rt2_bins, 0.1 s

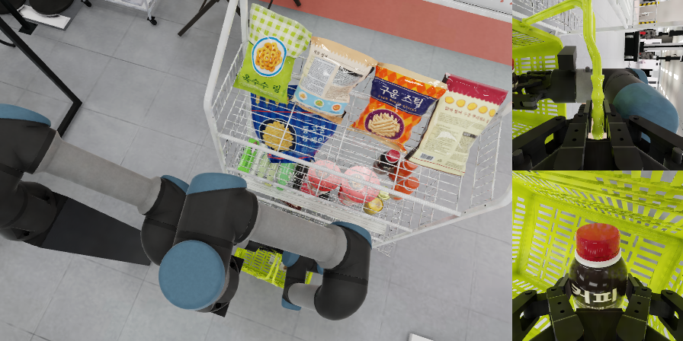R 175 -469 163, 0 44 -90, 25 -87 -42, 58. L 172 -421 395, 5 -93 -36, 1 -36 93, 12. Camera 24 -364 1710, 31 11 -94, 32 -95 0

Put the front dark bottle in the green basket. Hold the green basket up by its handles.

0 128 128 128 128 128 128 183 128 128 128 128 128 128 255
